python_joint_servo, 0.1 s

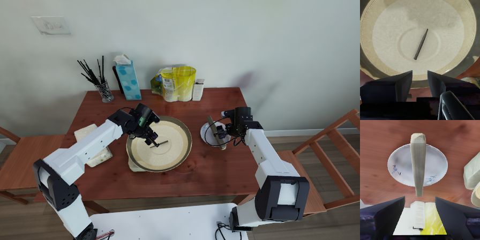R joints -7 86 68 -38 -9 -15, 388 -311 170, 57 12 -82, -21 98 0, 48. L joints -37 105 100 -59 1 16, 357 44 190, 34 -26 -91, 76 64 10, 24. Camera -71 -67 831, 63 -3 -77, -5 -100 0
right.servo_j([-0.122, 1.505, 1.195, -0.657, -0.153, -0.264])
right.gripper.move(0.048)
left.servo_j([-0.652, 1.839, 1.740, -1.024, 0.012, 0.272])
left.gripper.move(0.024)

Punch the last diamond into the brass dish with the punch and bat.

finish()
